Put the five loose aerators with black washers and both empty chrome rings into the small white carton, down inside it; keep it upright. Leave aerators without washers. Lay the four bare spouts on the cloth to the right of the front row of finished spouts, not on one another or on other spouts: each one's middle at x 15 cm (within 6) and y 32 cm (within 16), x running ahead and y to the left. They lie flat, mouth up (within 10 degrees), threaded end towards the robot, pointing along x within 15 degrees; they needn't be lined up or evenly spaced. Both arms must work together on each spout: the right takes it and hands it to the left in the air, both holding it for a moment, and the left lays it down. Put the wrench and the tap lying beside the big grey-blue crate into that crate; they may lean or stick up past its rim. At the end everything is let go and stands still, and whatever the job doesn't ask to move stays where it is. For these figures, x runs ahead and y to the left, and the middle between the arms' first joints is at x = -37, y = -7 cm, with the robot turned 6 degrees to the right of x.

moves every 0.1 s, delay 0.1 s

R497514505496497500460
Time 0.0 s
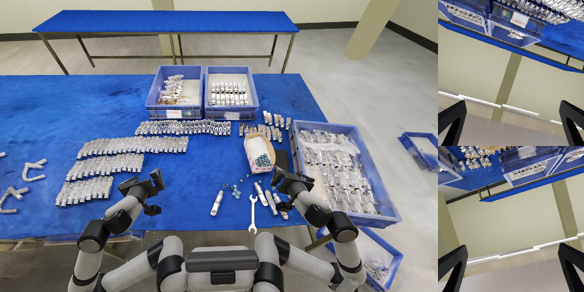C551 R564648343499537593404473510089e607695264 L437648339496538592407532483089e400695255

R495528510493494500460
R494537514490492501466
R496537513490493501486
R496536513490493501500
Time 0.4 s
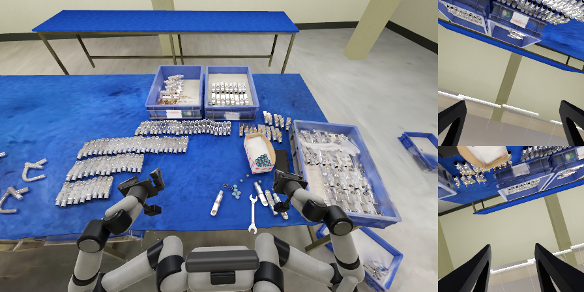C551 R561659347490548587404473503041e607696263 L437648339496538592407532483089e400695255

R497523508494496500500
R498523507494496500500
R495530509492494500500
R495538512489493499500
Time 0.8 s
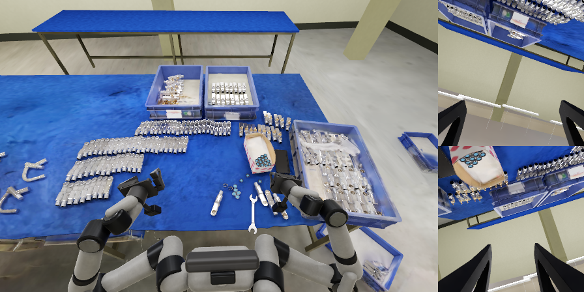C551 R559670351483556581404472499041e607697263 L437648339496538592407532483089e400695255

R494538509488494499500
R494537508488494499500
R495534507489494499500
R495534505488494498500
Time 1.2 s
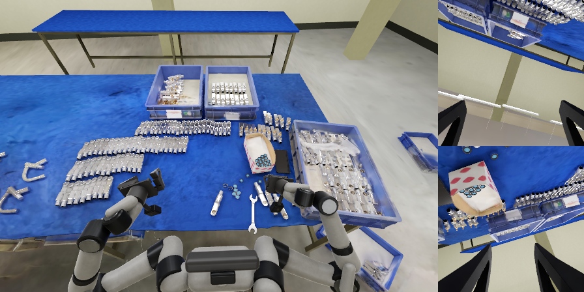C551 R556684354477569569404473494041e608695265 L437648339496538592407532483089e400695255

R495536504486495498500
R497531503488496498500
R497531501488497497500
R498534499486497496500
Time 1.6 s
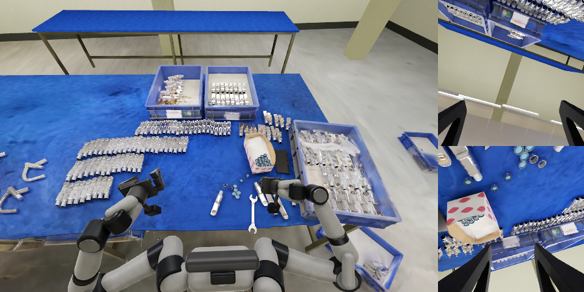C551 R553695354474578557404474492041e609692268 L437648339496538592407532483089e400695255

R499528499488498497500
R498527496487498497500
R497531493484498496500
R496537488481498494500
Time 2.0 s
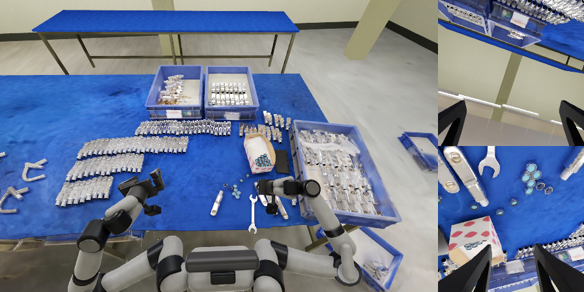C551 R552709353478590538402479493041e610689272 L437648339496538592407532483089e400695255

R497534486482499493500
R498532486482500493500
R498532485481500493500
R499519491489500496500
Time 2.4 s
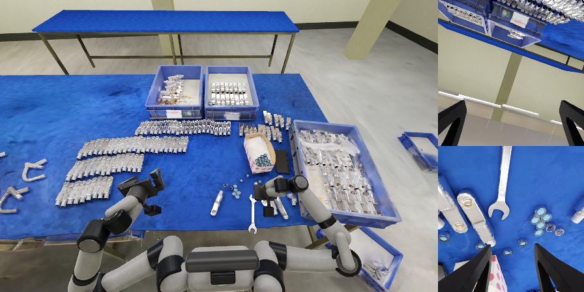C551 R551721347488598514401488495041e610686278 L437648339496538592407532483089e400695255

R500516493491501496500
R500517492489501496500
R499520490488500495500e501486513
R500511495493501497500e502488508
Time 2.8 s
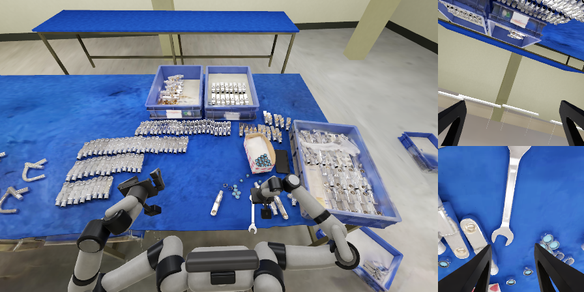C551 R550730342493600497400493497041e610683282 L437648339496538592407532483089e400695255

R499502500498500497500
R500502501498501498500
R499509496495501498500
R500509496495501498500
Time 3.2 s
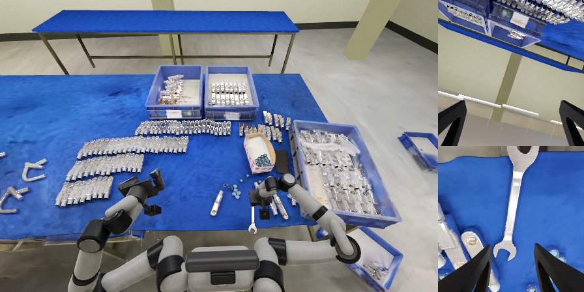C551 R550731342497600494400497497041e609680285 L437648339496538592407532483089e400695255

R499508496495500499500
R500508497495501499500
R500507497495501499500e499490507
R500507497496501498500e499489507
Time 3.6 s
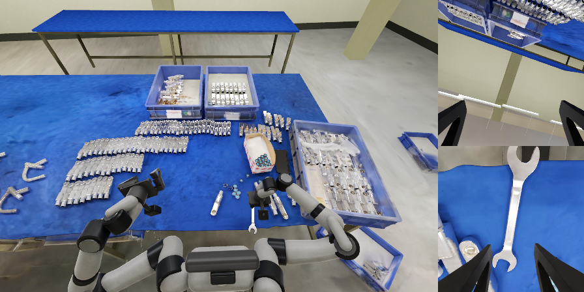C551 R550734340499599488400498497041e609678287 L437648339496538592407532483089e400695255

hold
R500498503
R501500502
R501500502
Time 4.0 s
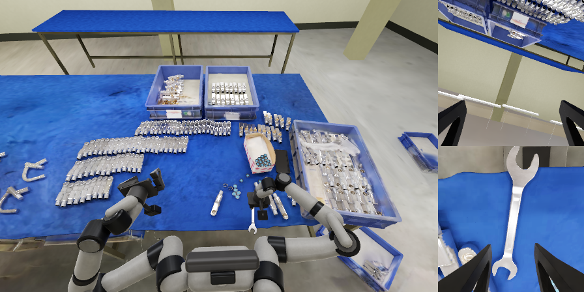C551 R550735339500599485400499497041e609676288 L437648339496538592407532483089e400695255

R501501502
R501500502
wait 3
R500511504500506500500
R500521507500512500500
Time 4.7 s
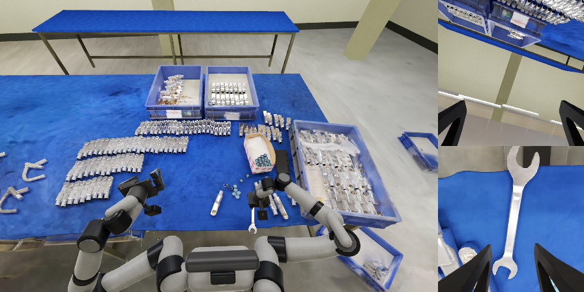C551 R550735341500599487400500500041e609676288 L437648339496538592407532483089e400695255

R500517504499509501500
R499515500499504501500
R499515500
R499517498500503500500
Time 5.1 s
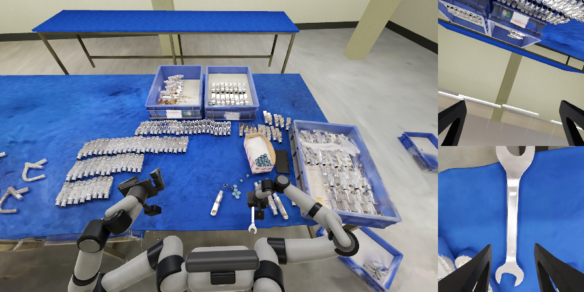C551 R550743342499599486400500509041e609678288 L437648339496538592407532483089e400695255

R499513498
R499510498e500497502
R498508499500501501500e500495503
R499506500
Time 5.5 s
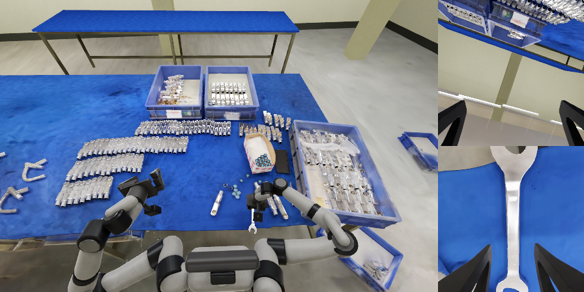C551 R550748341498599485401500512041e609679288 L437648339496538592407532483089e400695255

R499503501
R499505498
R498507498
R498506497
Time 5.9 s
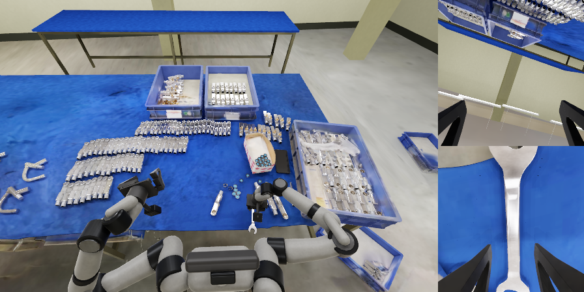C551 R550749342498599487401499513041e609678289 L437648339496538592407532483089e400695255

R499503497
R499501498
R499501498
R499501498
R499501498
hold
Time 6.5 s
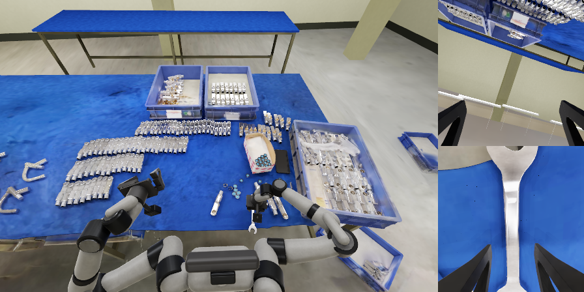C551 R549750341498599486401499512041e609679289 L437648339496538592407532483089e400695255

hold
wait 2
R500503500
R500506500
R499505501
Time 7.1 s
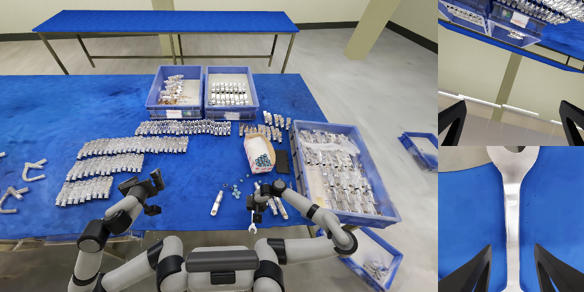C551 R549751341498599486401499512041e609679289 L437648339496538592407532483089e400695255

R500505501
R500506502
R500505501
R500504502
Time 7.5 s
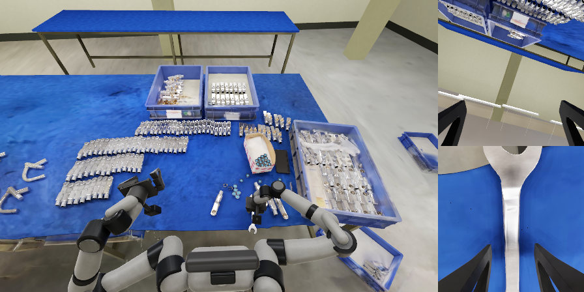C551 R549753340498599486401499512041e609679289 L437648339496538592407532483089e400695255

R501505503e499494505
R501505503e499494505
R500500500500500500500
R500500500
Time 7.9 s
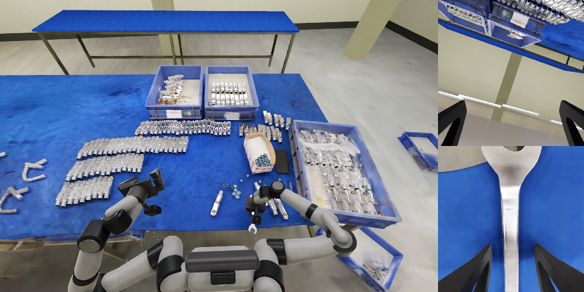C551 R549754341497599486401499512042e609678290 L437648339496538592407532483089e400695255

hold
hold
hold
Re501505497
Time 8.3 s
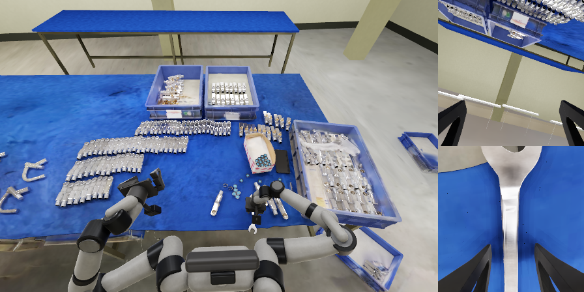C551 R549754340498599486401499511042e608678290 L437648339496538592407532483089e400695255

R500500500500500500460
R501500499500501500460
R500500499500500500472
R500500499500500500486e500496501
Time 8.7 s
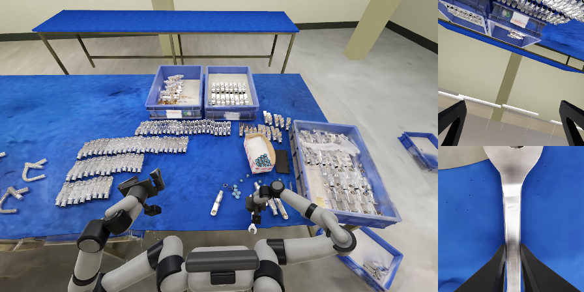C551 R549754341498599487401499512015e608678290 L437648339496538592407532483089e400695255

R500500500500500500486e500496501
R499499500500500500486
hold
hold
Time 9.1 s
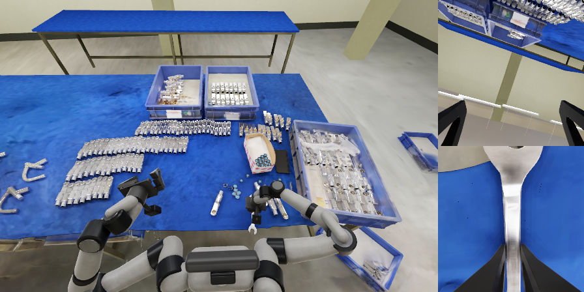C551 R549754341498599486401499512015e609678290 L437648339496538592407532483089e400695255

hold
hold
R502484502
R503469503
R517459515504500497490
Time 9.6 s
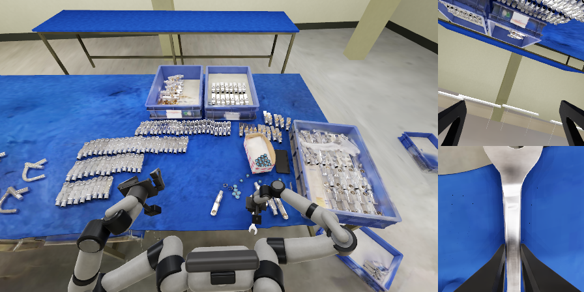C551 R550749341498599485401500513015e609677289 L437648339496538592407532483089e400695255

R530459524507501494490
R533469527507502494490
R529476525506502495490
R527482521504501495490
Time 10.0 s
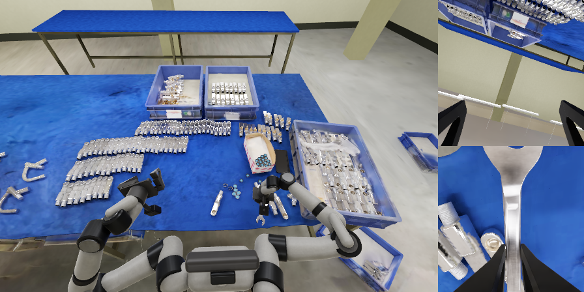C551 R559738349505600493401506514015e610676287 L437648339496538592407532483089e400695255

R520487515503501496490
R520486516504500496490
R524484518504500495490
R530481523506501493490
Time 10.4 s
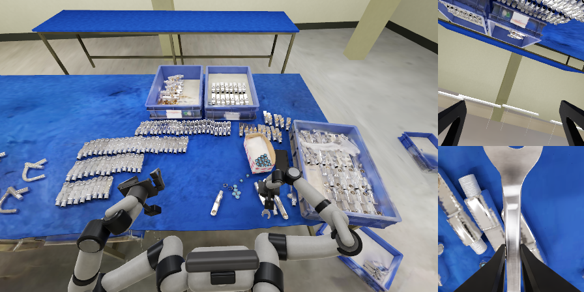C551 R569733357510599497402510517015e609673288 L437648339496538592407532483089e400695255

R521486516504500495490
R521486516504500495490e497481505
R525484519504501494490e496477506
R529476525506501494490
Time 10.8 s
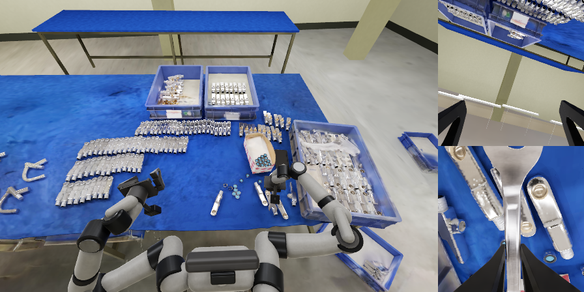C551 R577730362516599500403516519015e608669290 L437648339496538592407532483089e400695255

R519480519506500496490
R519484516505500495490
R522483519505500495490e493480507
R529479523505501494490e491477510
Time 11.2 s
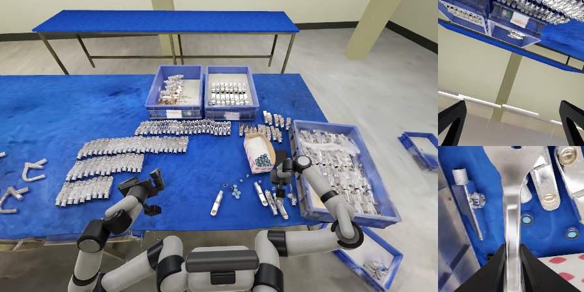C551 R587723371523597507405521522015e606663292 L437648339496538592407532483089e400695255

R520482516503500495490
R521484513503500496490
R527485512502500496490
R535483513502501496490
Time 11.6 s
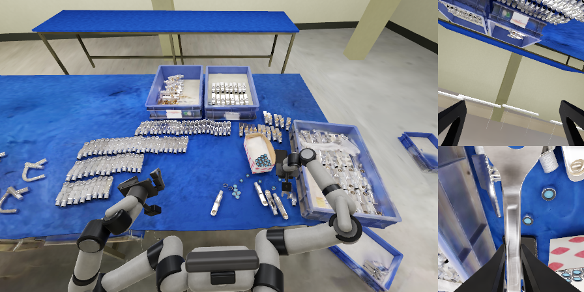C551 R597718377529595510407526525015e604658295 L437648339496538592407532483089e400695255

R522488509501499497490
R523490504500499498490
R529491500498499499490
R539488499498501498490
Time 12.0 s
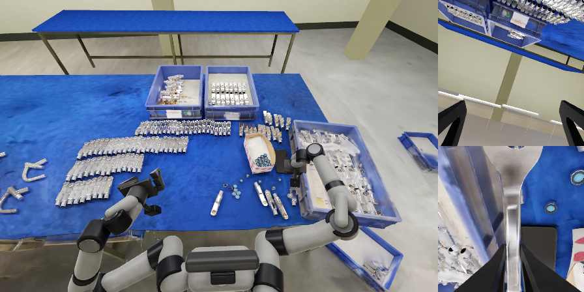C551 R608714379531594510407528525015e602657298 L437648339496538592407532483089e400695255

R525492499
R523495494496500500490
R527496489494499501490
R536495486493500500490
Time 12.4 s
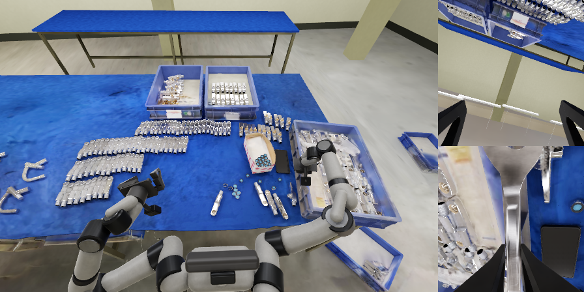C551 R620712377532595505408530524015e600657301 L437648339496538592407532483089e400695255

R523497491496500500490
R521499490495500501490
R525499487494500503490
R535496482493500502490
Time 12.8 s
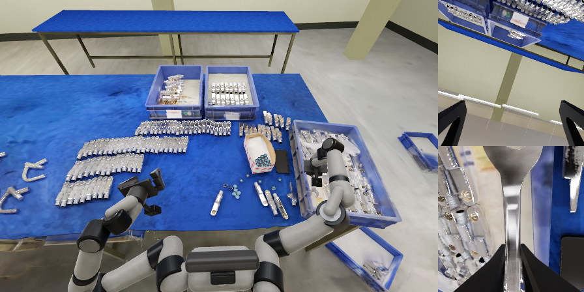C551 R628713374530595499407529523015e598658305 L437648339496538592407532483089e400695255

R525495487495500502490
R521509488497502504490
R518525488500504506490e501501502
R519531488502505507490e501503501
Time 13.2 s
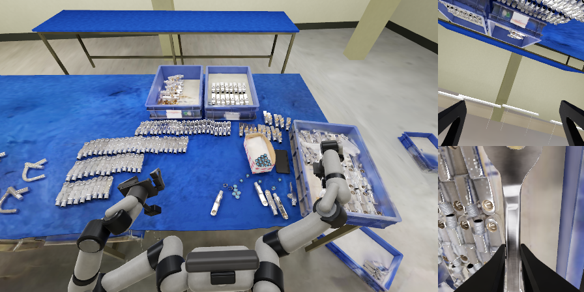C551 R640718369525597494406526523015e596658307 L437648339496538592407532483089e400695255

R510516493501503505490
R501510504505502504490
R501513503505503502490
R500518501506503504490
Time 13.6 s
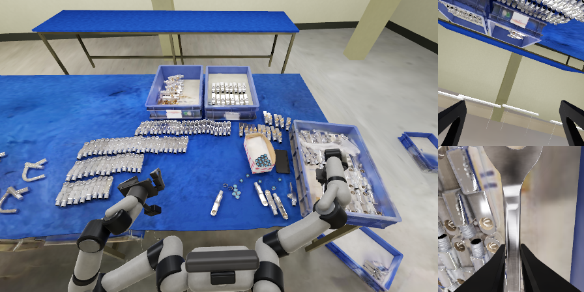C551 R641725368519598496406519528015e598660307 L437648339496538592407532483089e400695255

R501517499504503504490
R499512501504502503490e502500497
R498508503503501502490e500497498
R500503501502501501490
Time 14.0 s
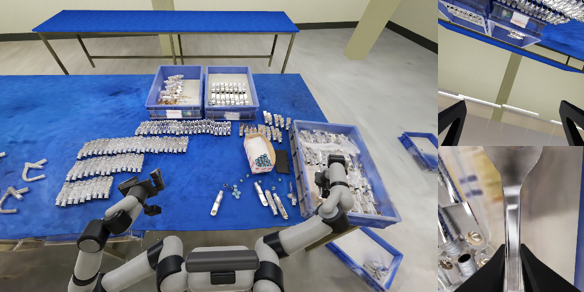C551 R642733366514599499406513532015e600663305 L437648339496538592407532483089e400695255

R499502503503501501490
R500504502503502501490
R499504501502502502490
R499504501502501502490
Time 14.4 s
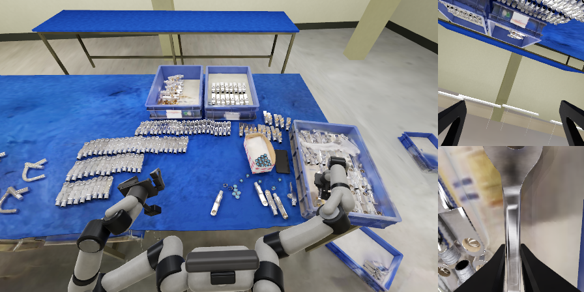C551 R642735367512599501406511533015e600663304 L437648339496538592407532483089e400695255

R500503501
hold
R499498502
R499497502
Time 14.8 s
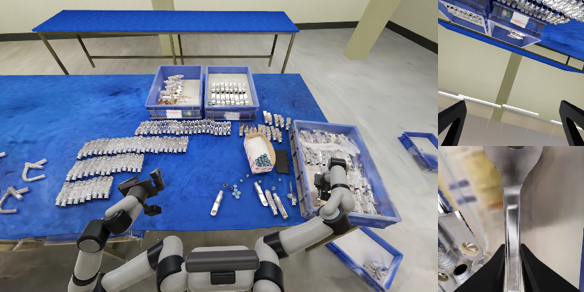C551 R642736367512599502406511534015e601664304 L437648339496538592407532483089e400695255

R499497502
R499498502
R499498502
R500498501
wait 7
